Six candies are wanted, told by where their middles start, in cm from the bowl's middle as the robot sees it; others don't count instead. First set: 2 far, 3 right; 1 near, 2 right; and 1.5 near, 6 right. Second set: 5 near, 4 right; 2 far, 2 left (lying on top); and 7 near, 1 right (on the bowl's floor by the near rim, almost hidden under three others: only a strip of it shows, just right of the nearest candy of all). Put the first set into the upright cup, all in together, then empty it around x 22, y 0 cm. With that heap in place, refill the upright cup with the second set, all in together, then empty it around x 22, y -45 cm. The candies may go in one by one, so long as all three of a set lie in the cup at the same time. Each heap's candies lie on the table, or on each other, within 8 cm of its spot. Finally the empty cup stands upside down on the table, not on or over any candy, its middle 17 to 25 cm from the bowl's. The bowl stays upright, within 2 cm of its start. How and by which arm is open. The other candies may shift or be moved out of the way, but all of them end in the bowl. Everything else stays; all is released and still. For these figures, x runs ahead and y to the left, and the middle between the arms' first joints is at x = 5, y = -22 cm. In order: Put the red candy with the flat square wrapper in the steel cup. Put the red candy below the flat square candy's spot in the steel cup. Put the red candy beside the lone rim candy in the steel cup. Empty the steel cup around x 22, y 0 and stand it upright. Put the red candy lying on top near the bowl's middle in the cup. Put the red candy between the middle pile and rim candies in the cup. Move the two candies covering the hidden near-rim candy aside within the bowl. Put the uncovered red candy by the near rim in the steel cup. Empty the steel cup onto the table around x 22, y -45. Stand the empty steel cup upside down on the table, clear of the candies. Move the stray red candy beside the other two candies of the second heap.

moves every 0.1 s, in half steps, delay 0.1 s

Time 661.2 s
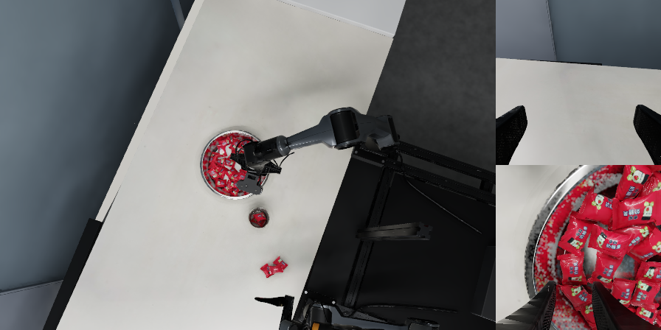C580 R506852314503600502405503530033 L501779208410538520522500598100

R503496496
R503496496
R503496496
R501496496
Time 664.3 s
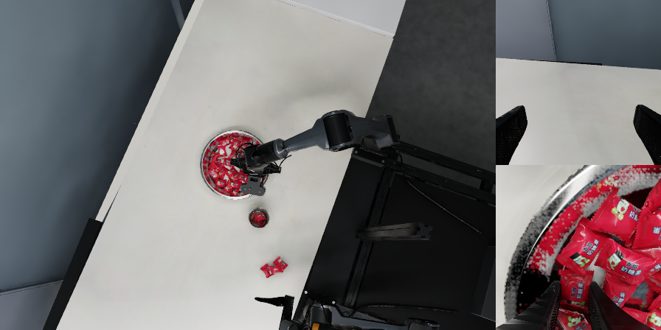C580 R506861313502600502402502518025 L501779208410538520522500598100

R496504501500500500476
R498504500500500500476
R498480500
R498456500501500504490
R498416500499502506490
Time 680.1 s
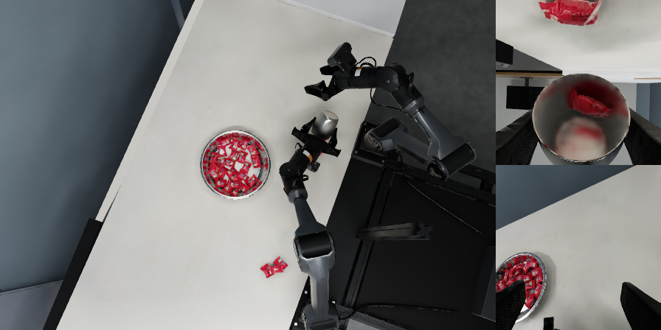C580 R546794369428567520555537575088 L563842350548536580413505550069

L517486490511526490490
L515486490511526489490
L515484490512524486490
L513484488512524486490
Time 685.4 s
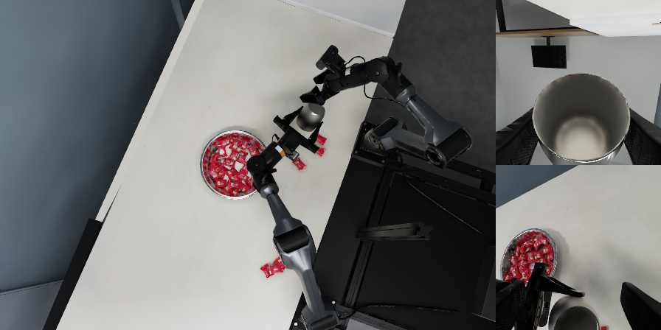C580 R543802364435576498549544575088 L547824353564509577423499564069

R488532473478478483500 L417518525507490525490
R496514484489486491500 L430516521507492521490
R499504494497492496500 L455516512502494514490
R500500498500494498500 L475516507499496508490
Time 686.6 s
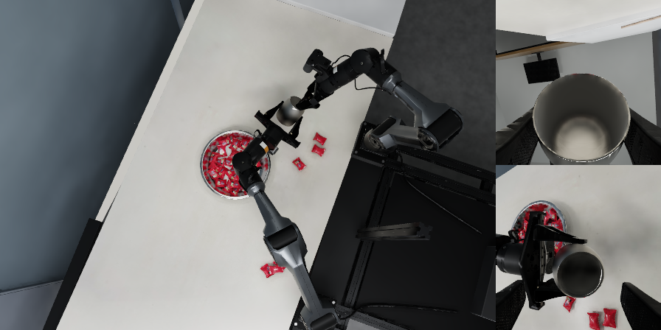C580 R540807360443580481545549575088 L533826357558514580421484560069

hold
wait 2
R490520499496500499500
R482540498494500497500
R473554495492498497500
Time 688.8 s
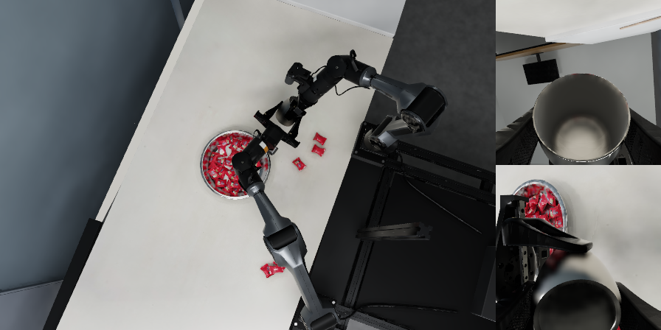C580 R532823355451582469543553573069 L533827357558515580421484559069

hold
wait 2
L500500500500500500532
L500500500500500500532
L500500500502500500521
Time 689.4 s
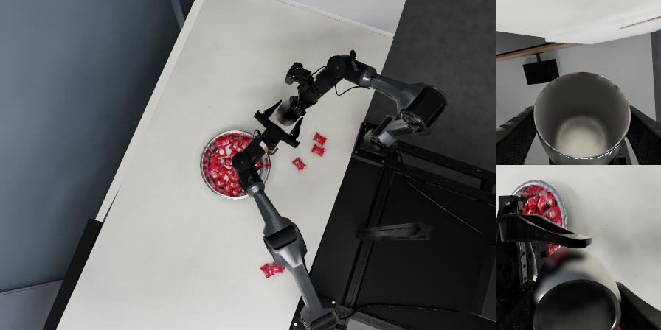C580 R533824356451582470544553572069 L533826358558515580421484559096

hold
hold
hold
hold
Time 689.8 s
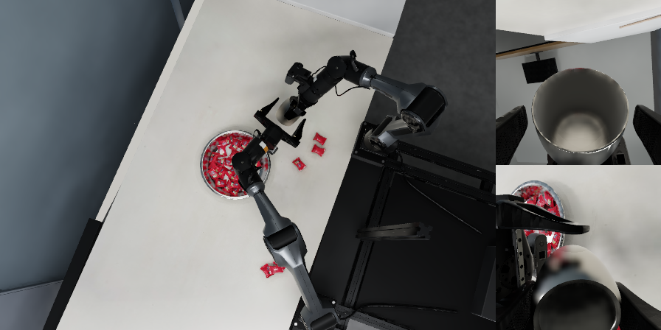C580 R533824356451582470544553572069 L533826358557514581421484559099

L487492479491490491500
L473482461484480482500
L452468442480466474500
L437458432480456472500
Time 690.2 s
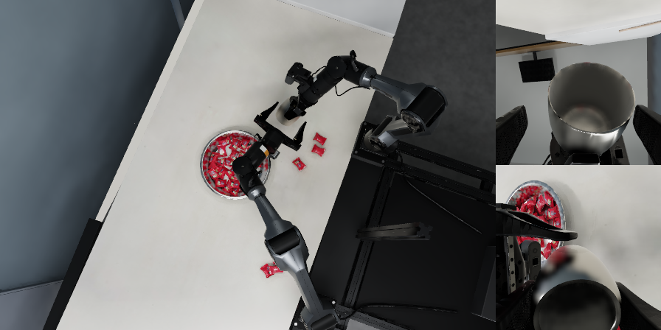C580 R533824356451582470544553572069 L532824353554515583417492556099

R488514504509484493490 L435450422479448466500
R479532507518468484490 L441446417479444462500
R471550510529454476490 L450438410480438452500
R467564512537448473490 L455434405481436444500
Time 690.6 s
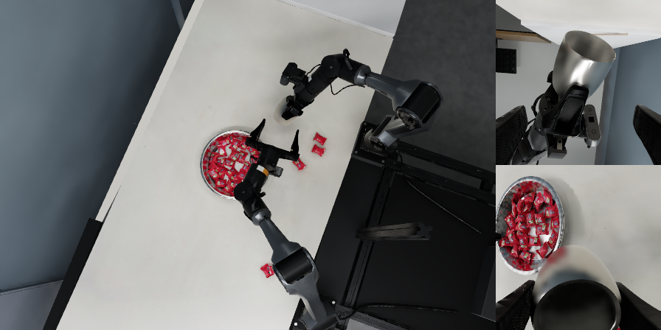C580 R529827356459586470537545581069 L522814338529517594405516526099

R466568515541444474490 L454444399484434438500
R464568517543444474490 L450454396487434433500
R462568519543444476490 L445472392489436429500
R460568521544444478490 L443484390492438426500
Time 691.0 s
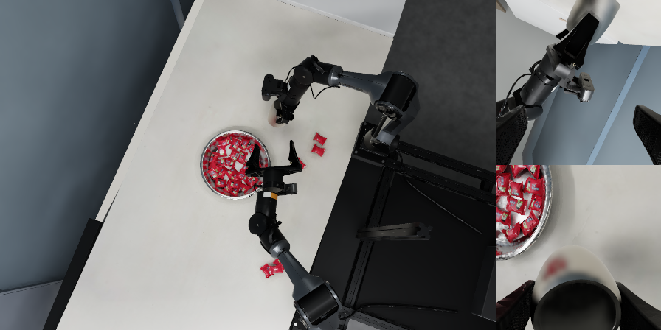C580 R524836357479595478515525596069 L517804323503519598411544494099

R464562521540452483490 L443492390498440426500
R468556518534458485490 L445496390502440427500
R478550515525470491490 L453498407504450439500
R486546514518480496490 L462500424505458449500
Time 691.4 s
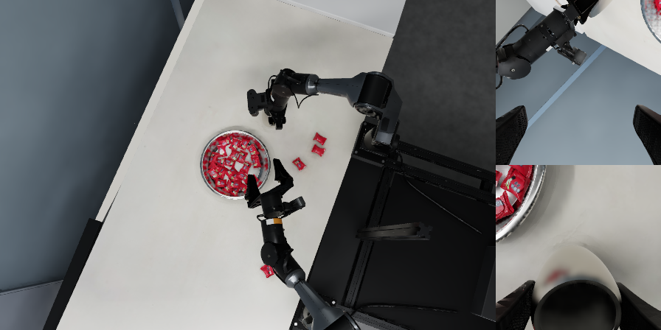C580 R518846359493599493490506599069 L509801305478523595440573469099

R491544509510490499490 L476504457504476467500
R495544507506494501490 L487508478502488482500
R501532506 L495510493499494492500
R504522503 L497510496
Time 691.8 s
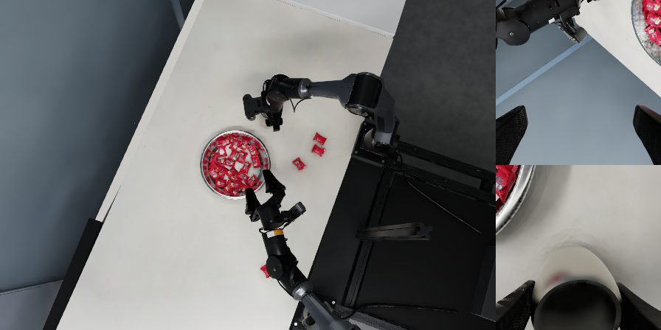C580 R516852360493600497485502599069 L506800298469524592457583464099

R504512501504496497522 L497508496
R506512501502496498522 L500508498
R506512501502498498514 L500508498
R506512501 L500506500
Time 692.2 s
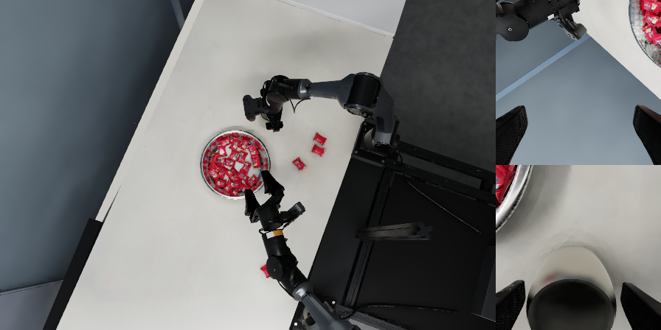C580 R516852360493600498485501599089 L505800297468525591458583463099

R506510501 L500504500
R504506501
hold
hold
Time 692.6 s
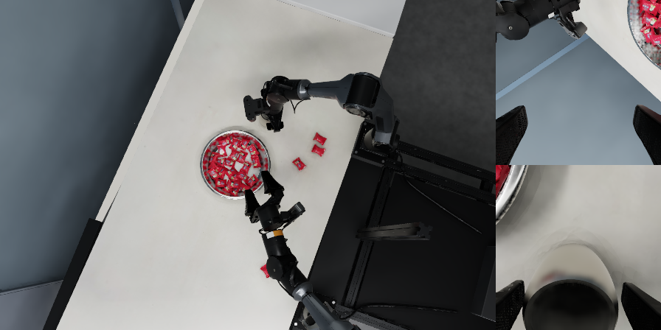C580 R517853360494600498484501599089 L505801297468525591459583462099

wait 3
R500478500501502504500
R500456500503504506500
R501418496504512514500
R503388494502520518500
R522406467496542515500
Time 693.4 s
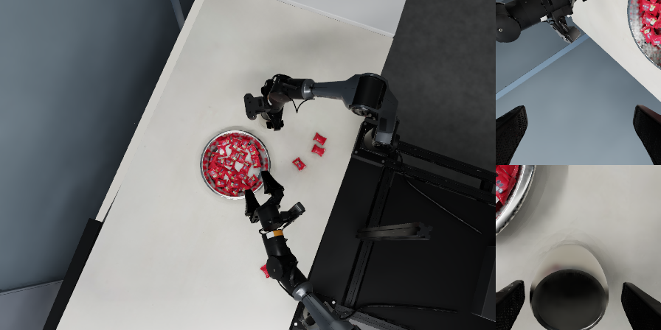C580 R516844360487599501488497599089 L505801297468525591459583462099

R541436440489562508500
R556470418484576500486
R563486409481582496486
R566496405481584496476
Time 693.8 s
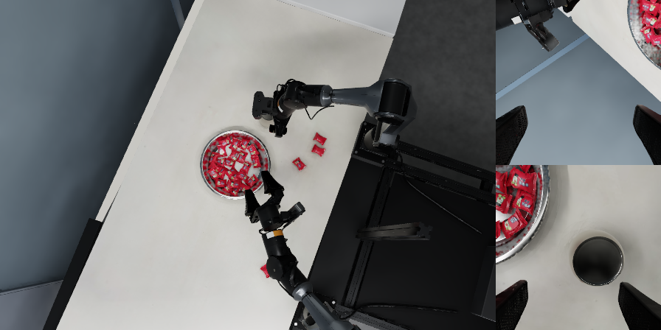C580 R522837351484599501518502598080 L505801297468525591459583462099

R566500403479584497483
R568516400483576492476
R564530401486568488484
R557546410493552481484
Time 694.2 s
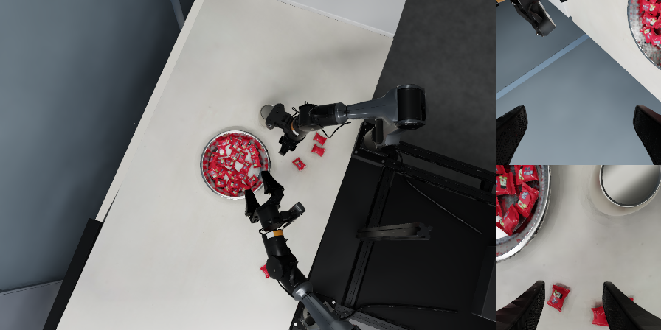C580 R533839334490599499558507581049 L505801297468525591459583462099

R552556419499542478491
R538550438501528480495
R530542456504520483500
R517524478503512492500
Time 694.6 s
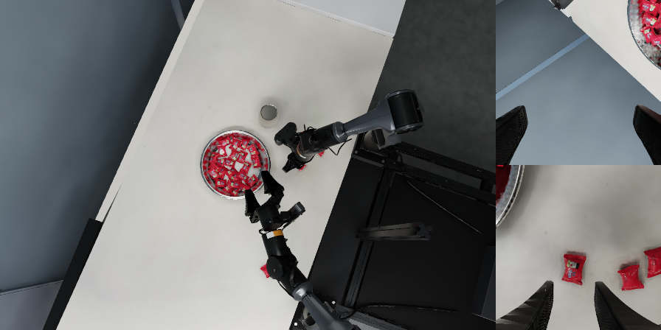C580 R542847321501600499574500567037 L505801297468525591459583462099

R507510493501508496500
R502504500
hold
hold
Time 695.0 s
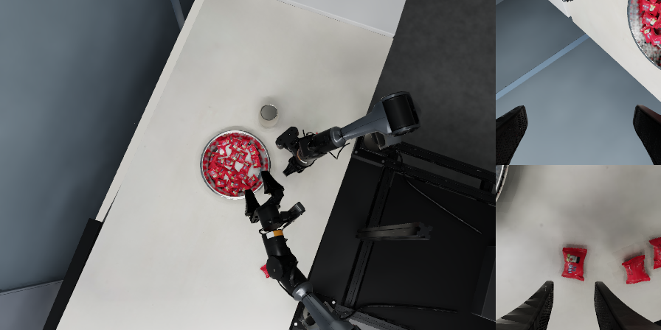C580 R543849320504600500576497565037 L505801297468525591459583462099

hold
hold
R498518502500504500500
R498534502500506500500
R498544502500506500500
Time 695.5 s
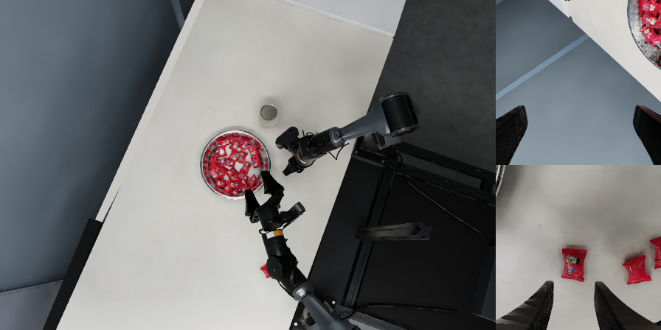C580 R543851320504600500577497564037 L505801297468525591459583462099

R498542502
R500538500
R500536500
R500534500
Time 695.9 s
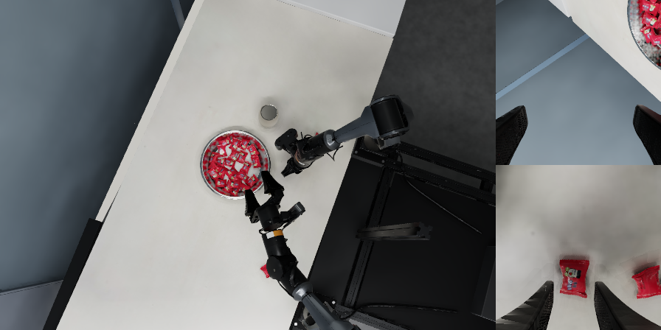C580 R543857320504600501578496563037 L505801297468525591459583462099

R500534500
R502522498
R502512498
R502504500
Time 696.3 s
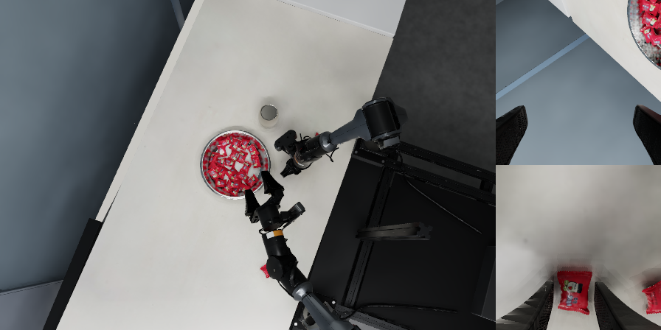C580 R542862320504600501578497562037 L505801297468525591459583462099

hold
hold
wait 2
R502500498500502500463
R502500498500502500463
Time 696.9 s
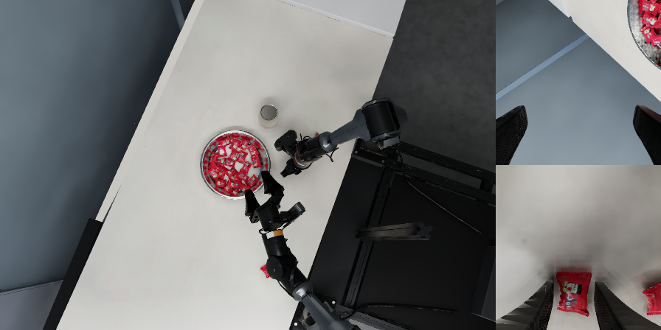C580 R543862320504600501578497562032 L505801297468525591459583462099

R500500498500502500475
R500500500500502500475
R500500500500500500475
R503480510
R505460520
R511462549
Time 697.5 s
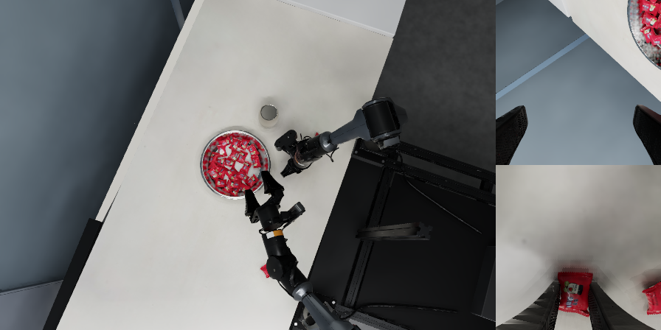C580 R543860321503600501579498562026 L505801297468525591459583462099

R521474580
R523494586
R522504576
R510516547
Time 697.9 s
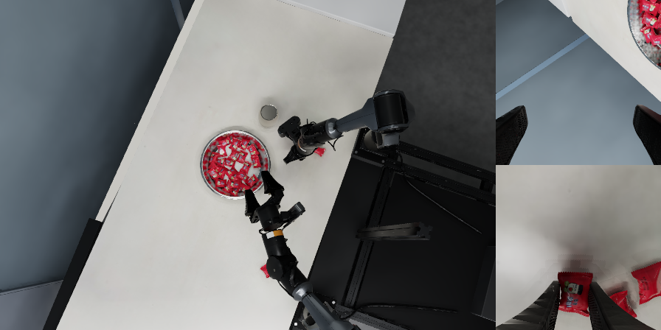C580 R547858333505600501579496561026 L505801297468525591459583462099

R501526524
R495520509
R497512504
R499504504
